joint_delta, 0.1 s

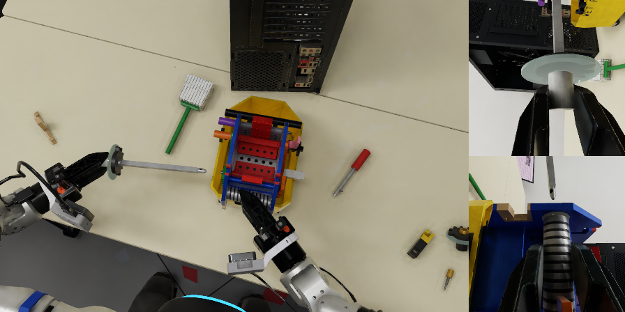R joints -48 -66 77 -37 -28 23 -21, 272 14 168, 60 80 2, -2 -1 100, 21. L joints -35 95 -73 21 25 -51 63, 267 256 158, 78 -62 -1, -7 -7 -99, 18. Camera 81 -28 942, 31 10 -95, 30 -96 0

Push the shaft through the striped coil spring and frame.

R500500500500500500500479 L513521510461591554583482
